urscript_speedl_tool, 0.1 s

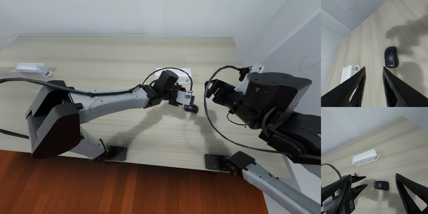R 219 313 217, -6 51 86, 92 36 -14, 98. L 120 438 251, 78 58 23, -16 54 -83, 39. Camera 564, -4 92 40, 100 4 0

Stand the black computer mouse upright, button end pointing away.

speedl(in_tool([0.000, 0.000, 0.000, 0.00, 0.00, 0.00]), a=5) # right
rq_move(0) # right
speedl(in_tool([-0.044, 0.040, 0.020, -0.73, 0.15, -0.58]), a=5) # left
rq_move(48) # left
